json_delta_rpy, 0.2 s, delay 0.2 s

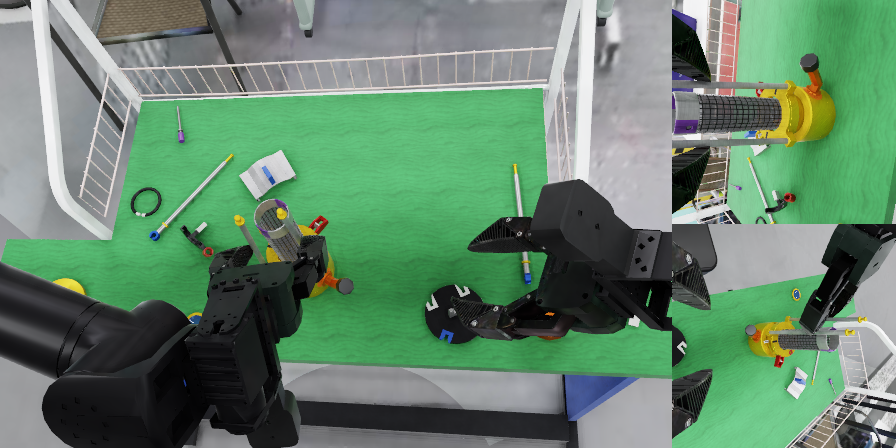R 377 -204 224, 22 73 -65, 96 -28 0, 57. L 419 11 192, 70 13 -70, -19 98 0, 61. Camera 160 -200 874, 38 19 -91, 10 -98 -16

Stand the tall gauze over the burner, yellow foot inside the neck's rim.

{"left": {"position": {"x": -0.2, "y": 0.4, "z": -4.5}, "grip": 0.22}}
